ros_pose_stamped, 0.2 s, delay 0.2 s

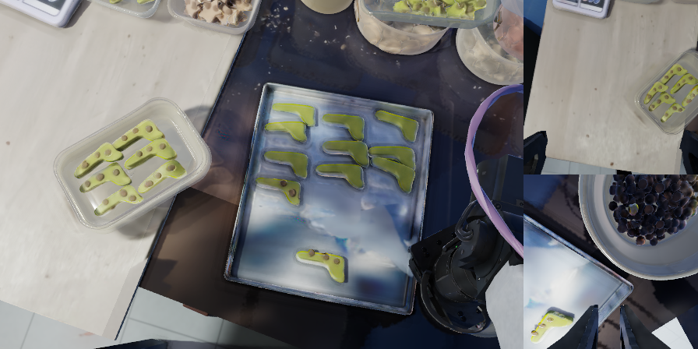R 244 -271 90, -2 0 -100, -79 -61 2, 14. L 278 300 328, 47 2 -88, 2 -100 -1, 90. Camera 156 -74 756, 26 6 -96, 21 -98 0
right_pose: {position: {x: 0.2439, y: -0.2714, z: 0.0905}, orientation: {x: 0.898, y: -0.439, z: -0.011, w: 0.005}}
right_gripper: {position: 0.0139}
left_pose: {position: {x: 0.2778, y: 0.2998, z: 0.3281}, orientation: {x: -0.970, y: -0.009, z: -0.243, w: 0.007}}
left_gripper: {position: 0.0896}

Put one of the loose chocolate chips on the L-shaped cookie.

right_pose: {position: {x: 0.2395, y: -0.3174, z: 0.0928}, orientation: {x: 0.946, y: -0.324, z: -0.005, w: 0.002}}
right_gripper: {position: 0.0136}
